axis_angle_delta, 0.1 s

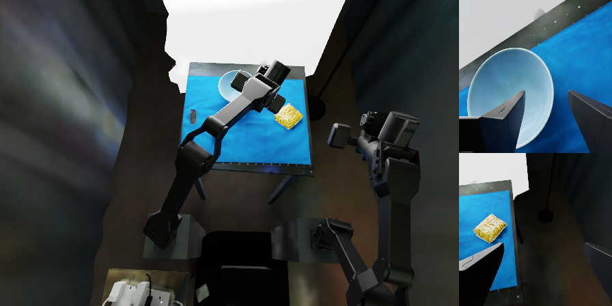R 283 -311 231, 73 -13 -68, -17 -99 0, 86. L 497 -32 109, 64 3 -77, -36 -87 -33, 44. Camera -47 57 878, 37 0 -93, 3 -100 1

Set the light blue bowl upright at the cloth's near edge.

right position: 0.0 0.0 0.0; rotation: -0.22 -0.95 0.24 0.1; gripper: 8.6
left position: 0.9 -0.1 -2.1; rotation: 0.80 -0.28 0.54 0.5; gripper: 4.5
